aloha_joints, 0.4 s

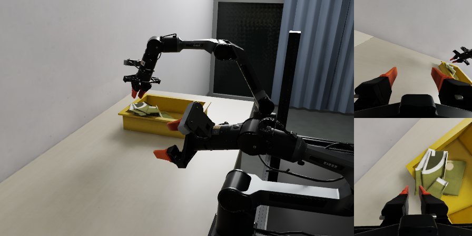R joints 9 125 -117 -4 68 56, 492 -152 174, 36 2 -93, -52 -83 -22, 26. L joints -1 11 -14 -13 25 -11, 185 282 235, 96 -10 -27, 1 -93 37, 88. Camera -83 925 596, 32 -86 -40, -94 -35 1
[-0.022, 0.192, -0.236, -0.220, 0.432, -0.191, 0.89, 0.163, 2.189, -2.034, -0.078, 1.182, 0.978, 0.26]

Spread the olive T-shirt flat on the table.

[-0.022, 0.192, -0.236, -0.220, 0.432, -0.191, 0.88, 0.147, 2.355, -2.093, -0.065, 1.164, 0.912, 0.26]
